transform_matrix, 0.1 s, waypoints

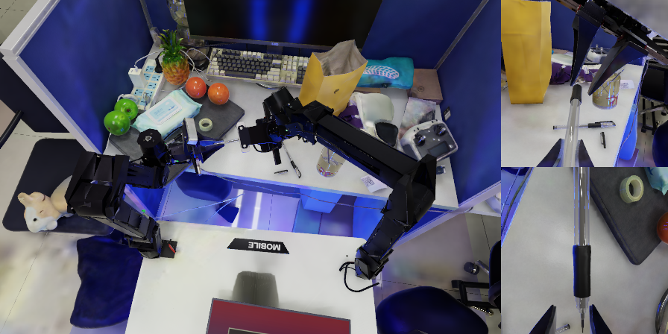R 306 25 177, 30 47 -83, 83 29 47, 21. L 275 136 177, 33 -94 0, -94 -33 2, 8. Camera -176 14 894, 47 3 -88, 9 -100 1
right matrix: -0.466 0.832 0.302 0.306 0.830 0.293 0.474 0.025 0.306 0.471 -0.827 0.177; gripper: 0.021
left matrix: 0.014 -0.944 0.329 0.275 0.008 -0.329 -0.944 0.136 1.000 0.016 0.003 0.177; gripper: 0.008

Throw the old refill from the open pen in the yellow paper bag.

right matrix: -0.465 0.826 0.319 0.310 0.830 0.282 0.481 0.026 0.308 0.488 -0.817 0.182; gripper: 0.022
left matrix: 0.007 -0.944 0.331 0.275 0.003 -0.331 -0.944 0.136 1.000 0.008 0.001 0.178; gripper: 0.000
